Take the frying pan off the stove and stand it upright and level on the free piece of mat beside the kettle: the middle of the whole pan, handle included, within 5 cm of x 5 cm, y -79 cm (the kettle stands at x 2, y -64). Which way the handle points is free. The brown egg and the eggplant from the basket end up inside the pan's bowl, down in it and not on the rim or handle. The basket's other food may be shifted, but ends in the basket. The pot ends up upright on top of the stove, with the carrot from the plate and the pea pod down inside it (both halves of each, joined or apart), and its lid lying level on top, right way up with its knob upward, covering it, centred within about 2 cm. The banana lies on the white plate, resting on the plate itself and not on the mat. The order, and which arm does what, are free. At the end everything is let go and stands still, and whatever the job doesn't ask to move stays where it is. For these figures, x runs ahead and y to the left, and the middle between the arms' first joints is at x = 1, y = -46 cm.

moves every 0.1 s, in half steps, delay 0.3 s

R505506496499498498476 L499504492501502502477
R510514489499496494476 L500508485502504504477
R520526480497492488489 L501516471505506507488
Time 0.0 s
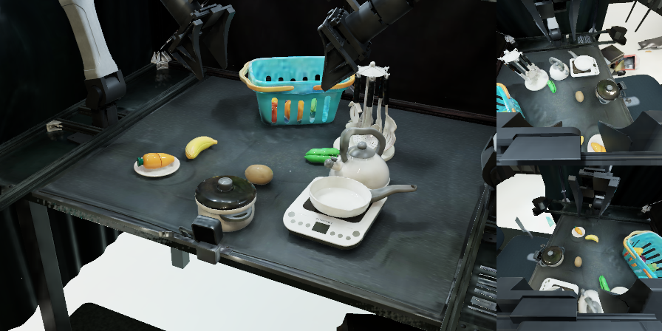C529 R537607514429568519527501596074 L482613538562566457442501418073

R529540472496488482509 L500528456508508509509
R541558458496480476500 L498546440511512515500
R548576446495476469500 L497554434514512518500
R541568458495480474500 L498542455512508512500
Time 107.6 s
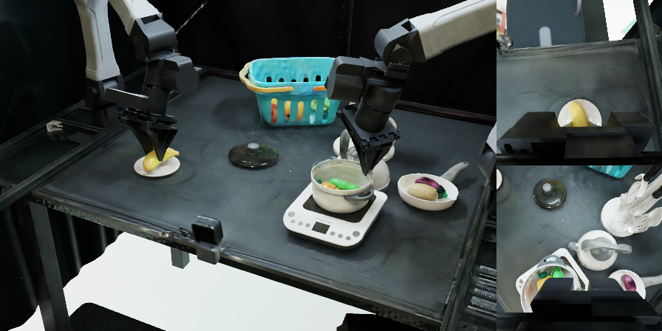C529 R555646496485592536590498543002 L450661536478590463415501552027

hold
hold
R500498500500500500518 L500500500500500500532
R500498500500500500518 L500500500500500500532
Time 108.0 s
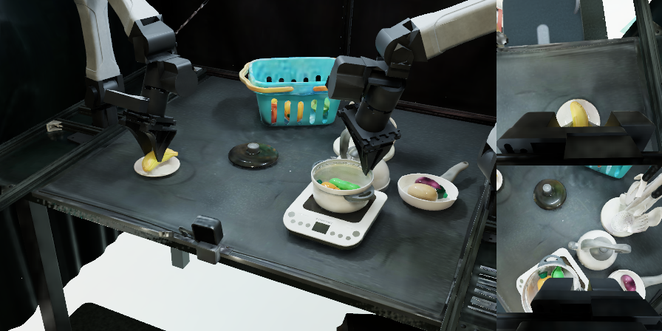C529 R555646496484592536590498543002 L449662537478591464415500552027

R500498500500500500515 L500500500500500500529
L500500500500500500508
hold
hold
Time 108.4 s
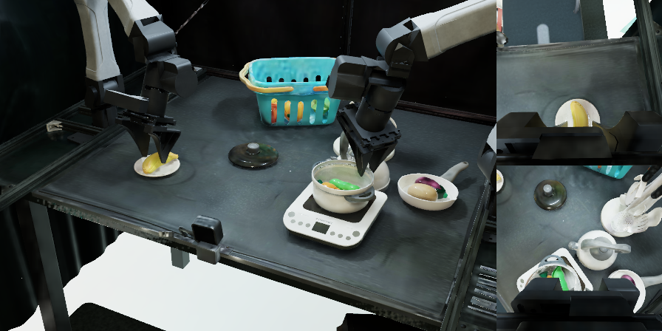C529 R555645496484592536590499543022 L449662537478591464415500552055

hold
hold
hold
R489484500500500504500 L508488492497500497500
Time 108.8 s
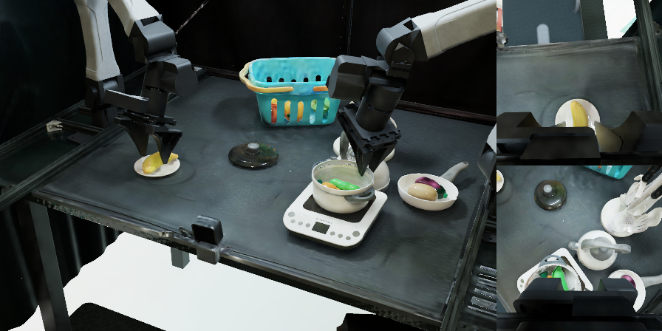C529 R555645496484592536590499543020 L449662537478591464415500552058

R478466501500500509500 L517476484496500495500
R478452501500500509500 L517470484496500495500
R476442500500500509500 L517464484493500494500
R469438503500496509500 L515458485493500494500
R456438504500492509500 L511452486494500496500
R435454522500482504500 L512442488493500494500
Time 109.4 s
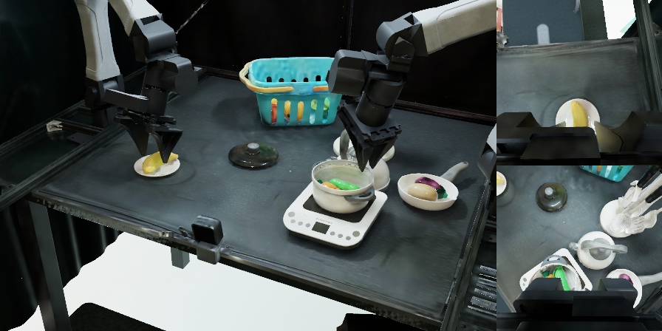C529 R555642496484592536590499543020 L449661537478591464415500552058

R424480536501474497500 L512438488492500492500
R443502534501476493500 L512444488490500491500
R446512541499472494500 L509444492490500491500
R443514549498468496500 L503446501492500492500
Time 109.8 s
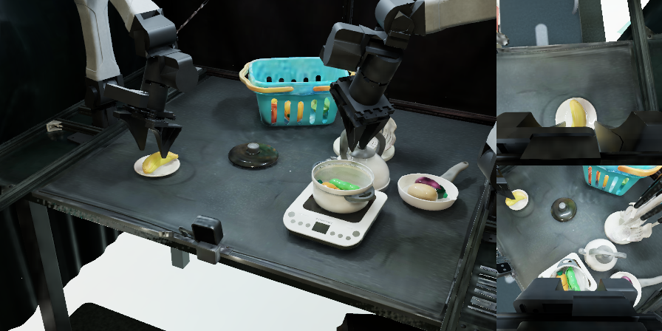C529 R548632497478591536588503547020 L449658538476591466415497552058

R432516560498466496500 L502444504492500492500
R436522563499464492500 L502442504490500491500
R437526565497462493500 L501444506490500491500
R439526564498462495500 L500446509490500491500
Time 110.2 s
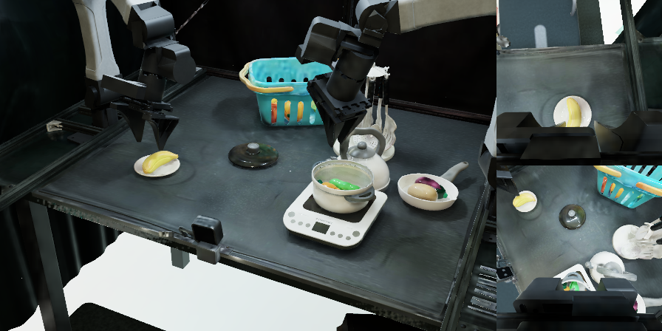C529 R541634503476591535584502554020 L447654539475591467415496552058

R441526565498462496500 L500446509490500491500
R439526566498462496500 L498448510492500491500
R438528568497462497500 L500448511492502491500
R440528572497462499500 L502446510490500491500
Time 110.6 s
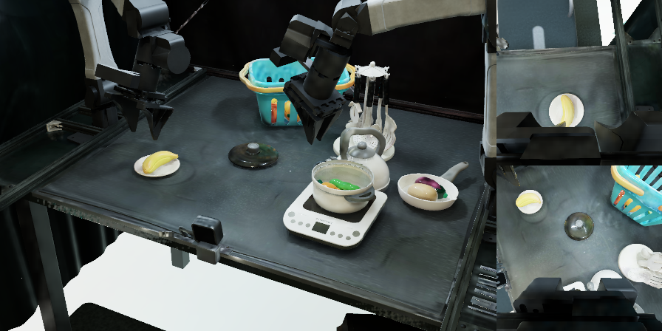C529 R531638515474592530575499566020 L444649543475591468415495552058

R442526571497464499500 L504446509490500491500
R447522564497466499500 L507450506489500490500
R456518559498470501500 L510452502489502490500
R468518551498472501500 L510456502489502490500
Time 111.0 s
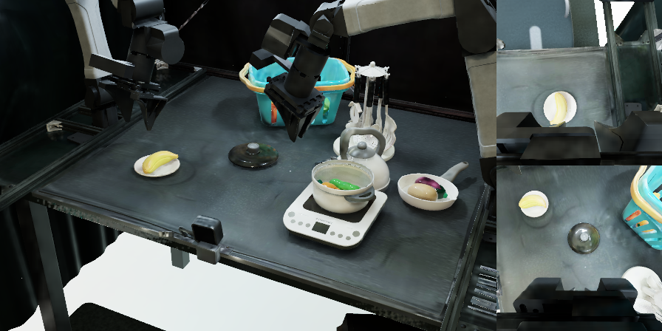C529 R523642526471592526564499576020 L440645547474591469415493552058

R474516546498476501500 L512458501489502490500
R475516542498480501500 L511462500489500490500
R481514530498484501500 L514466496489500490500
R486514528498486501500 L514466496490500491500
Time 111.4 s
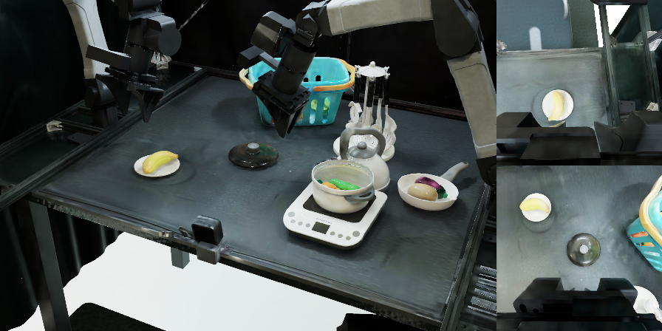C529 R518644534469592522555499583020 L439642548474591468415494552058

R490514526498488501500 L513466499490500491500
R489514531498490501500 L513466499490500491500
R488514533498490501500 L512466497490502491500
R488514533498490501500 L512466497490502491500
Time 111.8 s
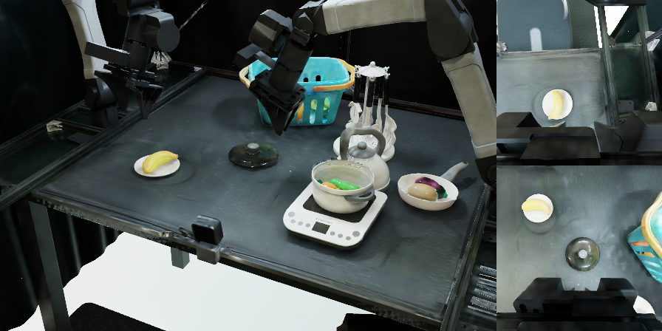C529 R517644537467592520550499587020 L438641549474591468415494552058

R489514531498490501500 L512468497489502490500
R491514524498492501500 L513470494489500490500
R491514519497494499500 L513470494490500491500
R491514515 L511472495490500493500
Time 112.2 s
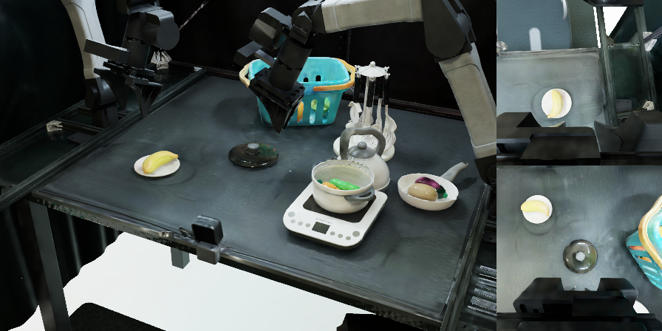C529 R517644540466592519548499588020 L438640550474591468415494552058

R491514515 L513474494490500493500
R493516514 L513474494490500491500
R493516514 L510478493492502492500
R496514511 L505486496494502496500
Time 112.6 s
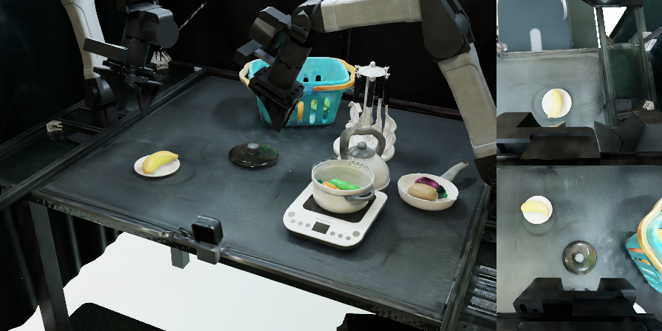C529 R516644541466592519546499589020 L438639550475591468415495552058

R497506508 L503494497
R495500504
R496496502
hold
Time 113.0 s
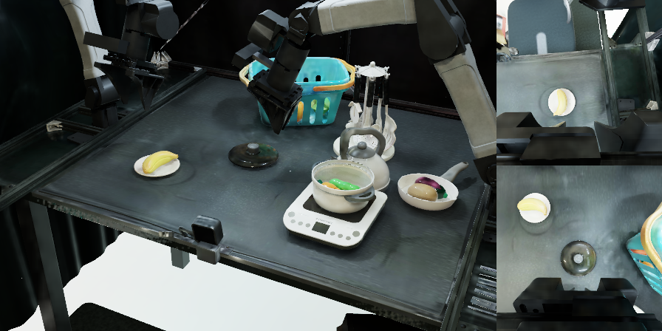C529 R516646542467593517546500589020 L440636549478591465415500552058

hold
hold
R493504503500500500530
R485508506500500500530
